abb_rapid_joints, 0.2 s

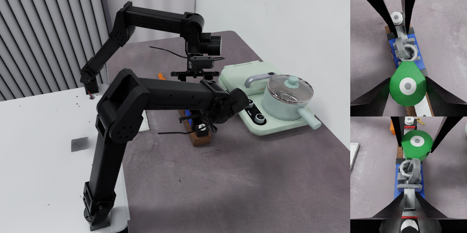R joints 15 111 85 -49 -43 -69, 369 -83 108, 1 71 -70, 100 0 1, 15. L joints -29 134 129 -79 28 75, 382 6 122, -14 -47 -87, -96 27 1, 50. Camera 136 -619 687, 19 68 -71, 96 -27 -1
T_ROB_R: MoveAbsJ [15.0,111.1,85.3,-48.7,-43.2,-69.1], vmax, fine, tool0;
T_ROB_R: g_MoveTo 15.0;
T_ROB_L: MoveAbsJ [-29.0,133.5,129.1,-78.8,28.4,75.5], vmax, fine, tool0;
T_ROB_L: g_MoveTo 49.6;

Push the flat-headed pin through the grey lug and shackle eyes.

T_ROB_R: MoveAbsJ [15.4,111.2,85.1,-47.6,-43.5,-68.5], vmax, fine, tool0;
T_ROB_R: g_MoveTo 0.0;
T_ROB_L: MoveAbsJ [-29.1,133.7,129.3,-78.7,28.5,75.4], vmax, fine, tool0;
T_ROB_L: g_MoveTo 38.2;
